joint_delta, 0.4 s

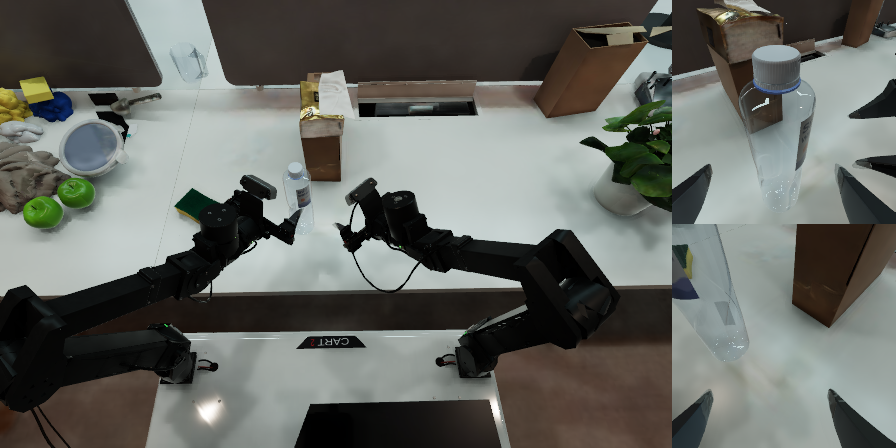R joints 35 83 31 19 -4 -4, 309 -63 100, 64 57 -52, 67 -75 0, 84. L joints -36 64 24 26 -2 2, 300 90 167, 79 -55 -29, -57 -82 0, 84. Camera -156 -20 835, 51 -1 -86, -2 -100 0

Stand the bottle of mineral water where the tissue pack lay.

R500500500500500500501 L496329500320493497501
